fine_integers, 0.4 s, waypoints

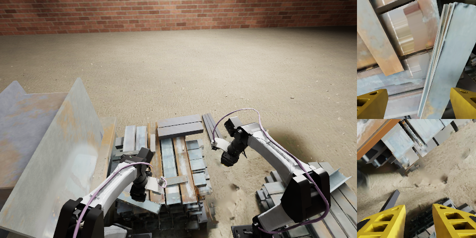R 282 -185 164, 10 18 -98, 85 -53 -1, 29. L 198 207 88, 2 0 -100, -98 20 -2, 65. Camera -110 63 858, 70 -4 -71, -7 -100 -1
28191,-18520,16404,-26481,-14578,-2697,2862,19849,20745,8786,-19782,24253,-230,6458

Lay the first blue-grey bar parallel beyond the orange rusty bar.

28196,-18519,16366,-26480,-14576,-2677,2805,17355,23940,8892,-17798,25908,-69,6490
